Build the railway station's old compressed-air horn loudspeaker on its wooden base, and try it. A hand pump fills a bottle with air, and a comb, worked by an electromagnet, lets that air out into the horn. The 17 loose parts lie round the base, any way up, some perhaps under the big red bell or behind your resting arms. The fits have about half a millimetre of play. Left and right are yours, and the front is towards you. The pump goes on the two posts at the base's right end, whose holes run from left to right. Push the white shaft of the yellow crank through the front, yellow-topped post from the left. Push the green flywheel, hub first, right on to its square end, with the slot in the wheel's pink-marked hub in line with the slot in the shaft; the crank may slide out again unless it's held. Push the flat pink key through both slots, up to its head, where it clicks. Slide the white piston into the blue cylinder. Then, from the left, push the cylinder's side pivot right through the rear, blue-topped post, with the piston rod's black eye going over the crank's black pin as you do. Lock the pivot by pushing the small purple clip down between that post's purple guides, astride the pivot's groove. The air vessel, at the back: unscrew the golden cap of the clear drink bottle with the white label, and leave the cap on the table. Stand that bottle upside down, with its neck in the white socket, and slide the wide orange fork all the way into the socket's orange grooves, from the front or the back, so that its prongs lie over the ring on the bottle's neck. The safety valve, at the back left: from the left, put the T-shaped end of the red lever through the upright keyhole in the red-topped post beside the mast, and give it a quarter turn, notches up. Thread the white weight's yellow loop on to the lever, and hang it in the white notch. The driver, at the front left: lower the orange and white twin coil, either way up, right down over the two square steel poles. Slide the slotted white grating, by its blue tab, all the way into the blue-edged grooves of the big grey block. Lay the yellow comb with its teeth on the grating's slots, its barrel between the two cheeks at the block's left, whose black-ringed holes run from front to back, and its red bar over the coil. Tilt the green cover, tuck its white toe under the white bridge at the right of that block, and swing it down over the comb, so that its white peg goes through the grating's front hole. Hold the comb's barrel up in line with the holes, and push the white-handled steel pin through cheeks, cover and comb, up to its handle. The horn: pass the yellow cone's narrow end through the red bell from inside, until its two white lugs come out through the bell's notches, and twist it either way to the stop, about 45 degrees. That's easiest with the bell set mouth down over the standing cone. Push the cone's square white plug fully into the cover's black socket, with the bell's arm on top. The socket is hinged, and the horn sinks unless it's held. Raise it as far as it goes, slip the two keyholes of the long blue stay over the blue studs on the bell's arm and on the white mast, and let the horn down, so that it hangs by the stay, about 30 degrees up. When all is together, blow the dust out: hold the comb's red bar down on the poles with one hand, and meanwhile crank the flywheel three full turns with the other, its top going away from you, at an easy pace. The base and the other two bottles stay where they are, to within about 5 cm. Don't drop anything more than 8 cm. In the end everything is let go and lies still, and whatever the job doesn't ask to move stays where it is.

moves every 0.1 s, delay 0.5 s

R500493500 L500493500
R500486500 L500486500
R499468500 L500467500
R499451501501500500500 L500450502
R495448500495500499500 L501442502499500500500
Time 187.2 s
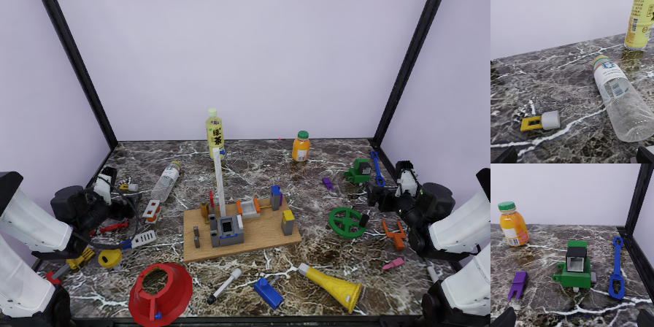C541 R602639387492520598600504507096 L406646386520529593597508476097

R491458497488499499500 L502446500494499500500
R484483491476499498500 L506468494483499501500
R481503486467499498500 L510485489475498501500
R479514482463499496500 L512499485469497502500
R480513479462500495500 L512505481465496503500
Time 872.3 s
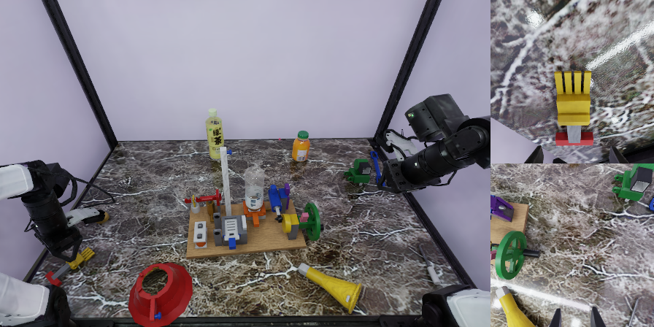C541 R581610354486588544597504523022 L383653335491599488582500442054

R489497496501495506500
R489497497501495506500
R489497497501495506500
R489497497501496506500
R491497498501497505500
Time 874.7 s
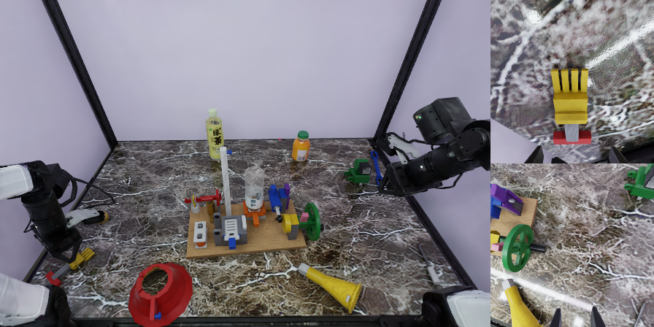C541 R580612353478588542595510528022 L383653334491599487582499442054

L497514504
L497514503
L497513504
L497511504
L498511504
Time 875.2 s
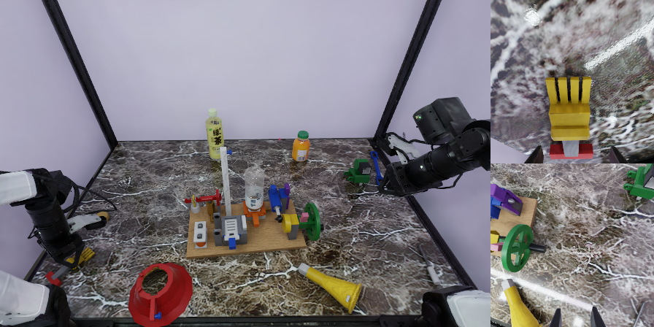C541 R581612353479588542596510528022 L382658334492599486582499443054

L498509503
L498507503
L498505503
L498505503
L498505502
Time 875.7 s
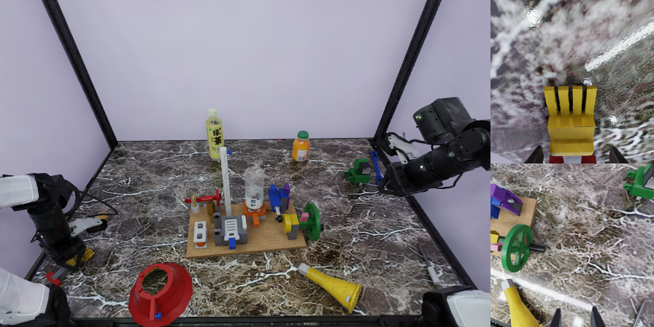C541 R581612353479588542596510528022 L382661334492599487582499443054

L498505502
L499504502
L499502501
hold
hold
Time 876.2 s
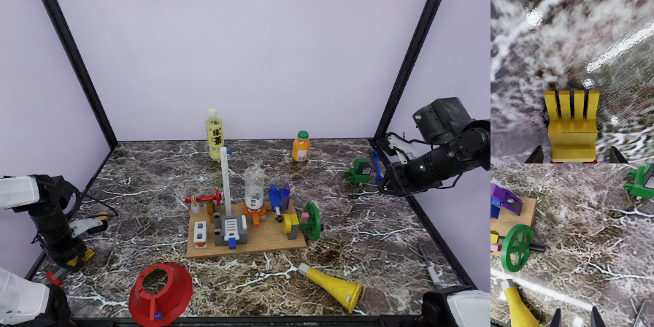C541 R581612353479588542596510528022 L382662334492599487582499442054

hold
hold
L500500500500500501468
L500500500500500501468
L500500500500500501479
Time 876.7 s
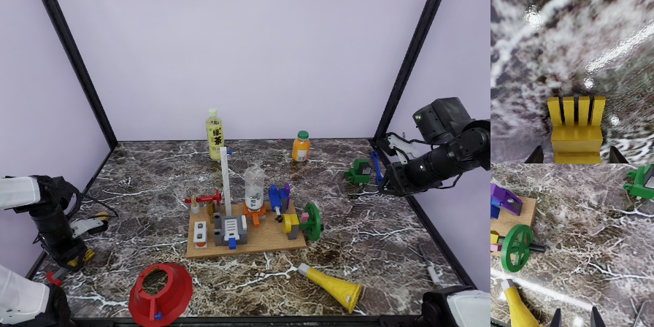C541 R581612353479588542596510528022 L381663334492599487582500442054

L500500500501500501489
L500500500501500501489
L500500500500500500489
hold
hold
